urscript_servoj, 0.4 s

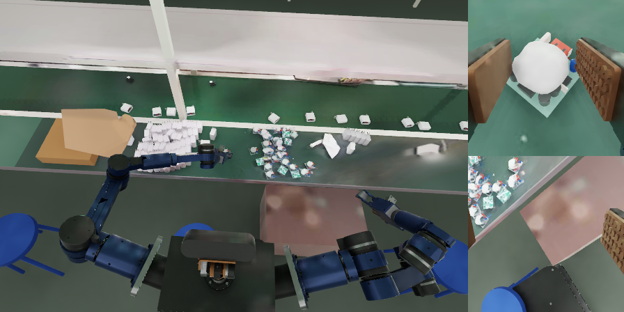R joints 98 -50 -153 -60 -145 -88, 237 -502 374, 56 1 -83, -52 -78 -36, 75. L joints 10 81 -61 138 -47 103, 632 49 26, 68 -18 -71, -25 -97 0, 41. Camera -125 -29 1229, 52 2 -85, 7 -100 2
servoj([1.7105, -0.8797, -2.6634, -1.0387, -2.5339, -1.5274]) # right
rq_move(0) # right
servoj([0.1671, 1.4109, -1.0574, 2.4033, -0.8170, 1.7977]) # left
rq_move(117) # left

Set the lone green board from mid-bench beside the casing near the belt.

servoj([0.1676, 1.4096, -1.0586, 2.4032, -0.8156, 1.7991]) # left
rq_move(255) # left
